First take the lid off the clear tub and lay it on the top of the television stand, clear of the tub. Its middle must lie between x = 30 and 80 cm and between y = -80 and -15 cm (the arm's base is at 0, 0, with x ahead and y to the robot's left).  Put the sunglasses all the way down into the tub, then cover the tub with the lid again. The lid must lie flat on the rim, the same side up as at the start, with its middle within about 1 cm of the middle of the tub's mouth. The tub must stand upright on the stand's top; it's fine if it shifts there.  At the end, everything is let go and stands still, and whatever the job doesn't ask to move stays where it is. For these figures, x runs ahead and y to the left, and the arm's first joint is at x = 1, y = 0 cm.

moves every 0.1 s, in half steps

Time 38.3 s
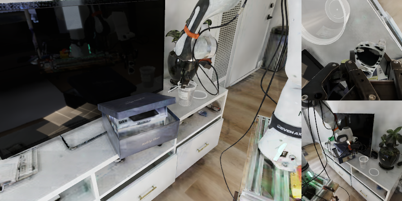C531 R545624507494598519506520402043e584479425

R540422544506458444490
R532422556506456444490
R534430564506456442490
R535436568506456442490
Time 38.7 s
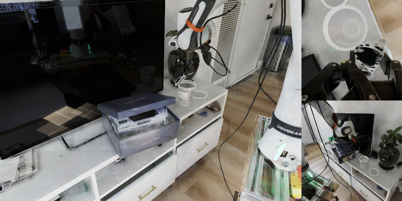C531 R550611516516596525533518407043e581476419

R537456576506456440490
R537476584508454440490
R537506588506456442490e440550530
R535526588504458444490
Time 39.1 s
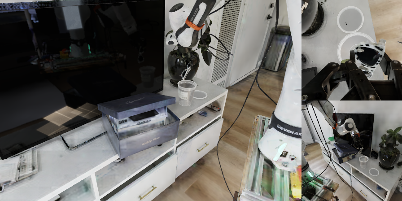C531 R556604527535587535554511417043e578479419

R529536574502466454490
R522536562500472462490
R514530540498480474490
R508524524496486484490
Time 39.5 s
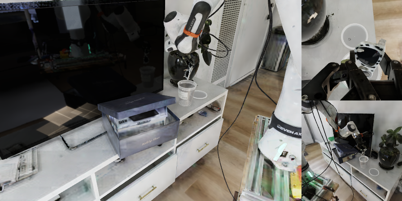C531 R559606535544580541565504424043e571484422

R504518512494492490490
R502516504494494492490
R502514502494494494490
R502516500494494494490
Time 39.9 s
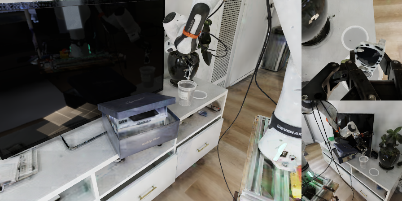C531 R559606536545579542566502425043e570485423

R502516500494496496490
R500514500
R498510498
R496506498
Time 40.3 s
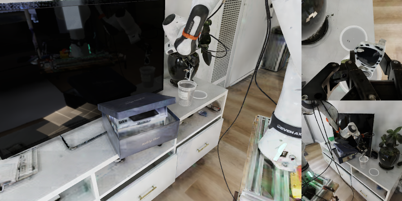C531 R560608537546579541567499426043e570486424

R496502498
R496498498
R498498498
hold
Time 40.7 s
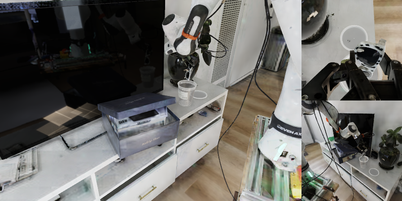C531 R559608537546579541567499426043e570487424

R500500496
R500500496
R500500496
R500500496
R500500496
hold
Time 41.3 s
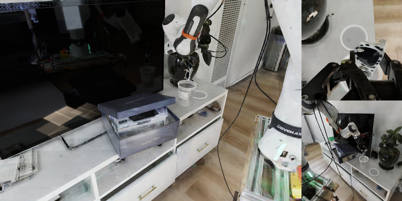C531 R559609537546579541567500426043e569487424

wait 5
R502528496
R502556496
R502592496
R500622502
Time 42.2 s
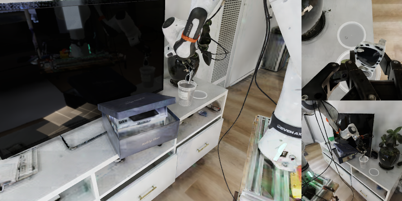C531 R560614535546580539567497426043e568489425

R498640508
R496644512506500502490
R494624518508500502490
R490602524508500502490
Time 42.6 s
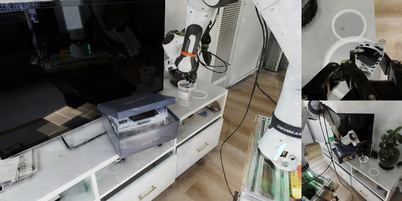C531 R561632533547580539567496426043e561499429

R490576526508500504490
R488560526508500504490
R490540524508500504490
R490526522506502504490
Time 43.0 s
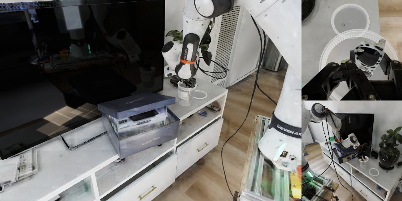C531 R561640533547579539568496426043e558505431

R490518520506502504490
R490512518506502506490
R492512516506500504514
R494512514504500504513
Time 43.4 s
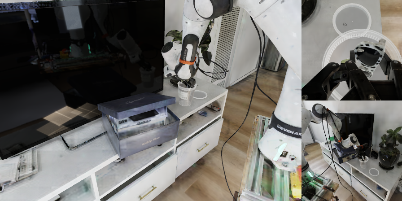C531 R560640534547579540567498426045e558506432

R494512512504500504513
R496510510504500502506
R498506506
R498502504
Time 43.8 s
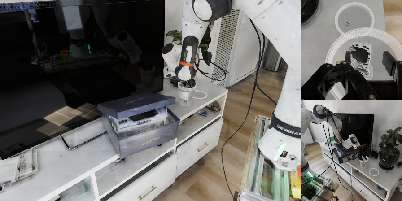C531 R560642536546579541567500426055e557507433

hold
R500496502
R502496500
R502496500
R504496498
R504496498
R504496498
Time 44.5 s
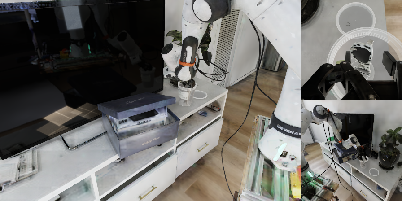C531 R559642536545579541567500426055e557508433

R504496498
R504496498
R502496498
R502498498
